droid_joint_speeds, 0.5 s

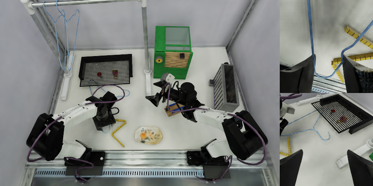R joints 30 78 29 44 -31 -3, 298 -38 189, 48 87 -7, 87 -48 -1, 84. L joints -31 78 40 -50 -12 -56, 165 211 36, 13 14 -98, 42 -90 -8, 52. Camera -174 -13 980, 50 4 -87, 0 -100 -4

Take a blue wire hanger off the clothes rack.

[0.00, 0.00, 0.00, 0.00, 0.00, 0.00, 0.04, 0.28, 0.15, 0.09, 0.15, 0.04, 0.40, 0.88]
